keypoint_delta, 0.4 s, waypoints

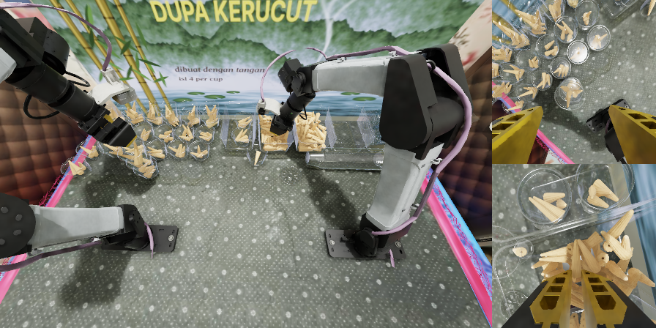R 95 496 450, -37 92 9, 27 1 96, 12. L -321 342 309, 16 97 19, 80 -1 -61, 90. Camera 557, -1 85 52, 100 1 0

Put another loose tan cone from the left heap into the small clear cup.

R501487499499498506495498495 L500500500504500497497500503
